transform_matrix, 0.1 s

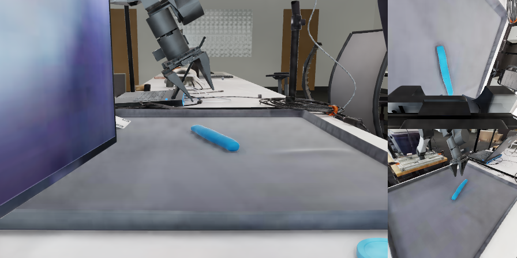R 585 -11 118, 46 10 -88, 87 16 47, 51. Camera 572 -838 193, 0 98 -19, 100 0 0
matrix: -0.185 0.868 0.462 0.585 0.983 0.158 0.098 -0.011 0.012 0.472 -0.882 0.118; gripper: 0.051

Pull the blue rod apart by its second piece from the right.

matrix: -0.300 0.890 0.344 0.582 0.952 0.300 0.055 -0.009 -0.054 0.344 -0.937 0.081
